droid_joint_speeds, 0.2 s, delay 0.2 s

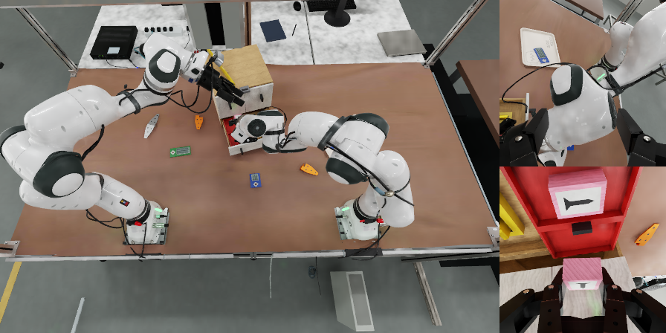R joints 88 30 -38 -113 -42 170 -91, 454 60 166, 63 25 -74, -23 96 13, 41. L joints -28 -16 -11 -122 -64 118 60, 325 29 485, -20 -81 -55, -90 -7 44, 76. Camera -274 -8 1192, 41 1 -91, -1 -100 -2

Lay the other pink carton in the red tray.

[0.01, 0.16, -0.04, 0.05, -0.03, 0.08, 0.08, 0.99, 0.00, 0.00, 0.00, 0.00, 0.00, 0.00, 0.00, 0.14]
